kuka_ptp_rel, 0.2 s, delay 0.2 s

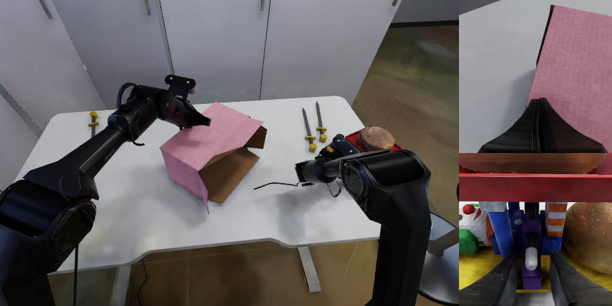R joints 8 121 -58 90 -63 -35, 413 -424 29, 37 -85 -37, -92 -40 1, 25. L joints -23 114 -105 -4 43 1, 504 56 158, 59 -26 -76, -41 -91 0, 0. Camera -15 -10 607, 65 -5 -76, -7 -100 0

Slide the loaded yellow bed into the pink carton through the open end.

R: PTP_REL {A1 0.01, A2 -0.01, A3 -0.14, A4 0.23, A5 -0.08, A6 -0.18}
R: GRIP(0.0)
